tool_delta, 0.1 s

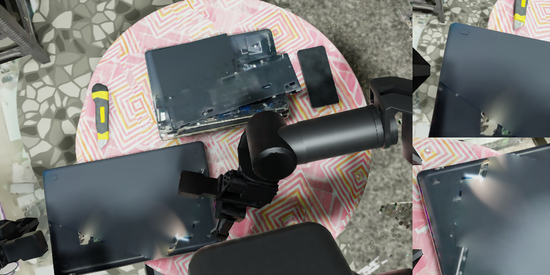R 26 1064 25, -28 93 -23, 10 27 96, 93. L -402 1062 -1, 20 89 41, 30 35 -89, 0. Camera 1139, 0 98 18, 100 0 0

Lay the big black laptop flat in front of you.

R492510526500500499501 L493510523500499499500
